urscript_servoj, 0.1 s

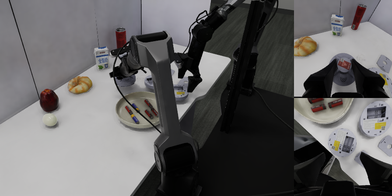R joints 43 84 -35 2 34 -4, 177 -130 75, 14 17 -98, 73 -68 -1, 99. L joints -39 121 -74 -8 -5 0, 430 -41 89, 61 -49 -62, -54 -83 13, 41. Camera -159 683 651, 43 -67 -60, -84 -54 -1
servoj([0.7512, 1.4681, -0.6064, 0.0334, 0.6003, -0.0772]) # right
rq_move(3) # right
servoj([-0.6763, 2.1102, -1.2954, -0.1426, -0.0932, -0.0048]) # left
rq_move(149) # left

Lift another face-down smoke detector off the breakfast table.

servoj([0.7603, 1.4880, -0.5986, 0.0138, 0.5783, -0.0736]) # right
rq_move(1) # right
servoj([-0.6847, 2.1534, -1.2982, -0.0564, -0.1847, -0.0166]) # left
rq_move(204) # left
